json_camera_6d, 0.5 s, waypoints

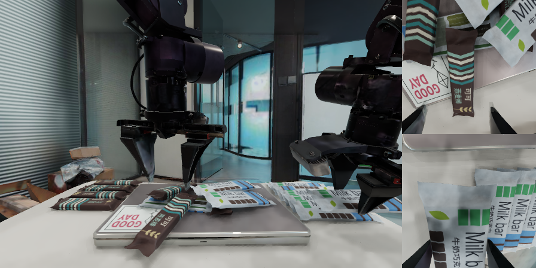R 248 102 302, 0 95 32, 2 -32 95, 49. L -51 65 284, -1 98 19, 93 8 -37, 62. Camera 181, 0 -100 -5
{"right": {"position": [0.248, 0.102, 0.302], "rotation": [-1.000, -0.003, 0.023, 0.023, -0.323, 0.946], "gripper": 0.049}, "left": {"position": [-0.051, 0.065, 0.284], "rotation": [0.374, -0.172, 0.911, 0.927, 0.079, -0.366], "gripper": 0.062}}

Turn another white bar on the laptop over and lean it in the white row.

{"right": {"position": [0.249, 0.113, 0.318], "rotation": [-1.000, -0.002, 0.024, 0.023, -0.322, 0.946], "gripper": 0.006}, "left": {"position": [-0.052, 0.088, 0.285], "rotation": [0.374, -0.174, 0.911, 0.928, 0.074, -0.366], "gripper": 0.045}}
